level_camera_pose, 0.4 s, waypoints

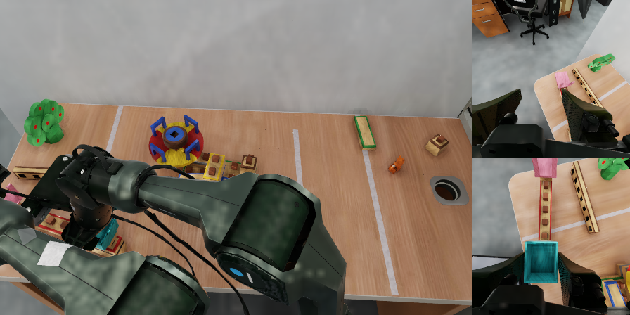R -254 613 287, -31 94 10, 32 0 95, 52. L -419 510 256, -56 77 32, 49 0 87, 73. Camera 712, 0 81 58, 100 0 0
R436653322469594510532500595052 L395628314444577532549500587073

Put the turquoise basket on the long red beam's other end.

R437654321468594511531499595011 L395628314444577531549500587073
